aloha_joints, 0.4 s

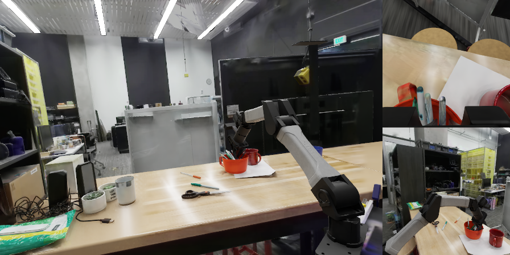R joints -31 142 132 -42 -10 -11, 525 -285 71, 61 -16 -77, -28 -96 -2, 17. Camera -109 558 359, 76 -64 -11, -65 -76 -8
[-0.534, 2.480, 2.305, -0.727, -0.174, -0.184, 0.23]

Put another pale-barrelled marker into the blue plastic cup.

[-0.534, 2.433, 2.218, -0.644, -0.172, -0.187, 0.24]
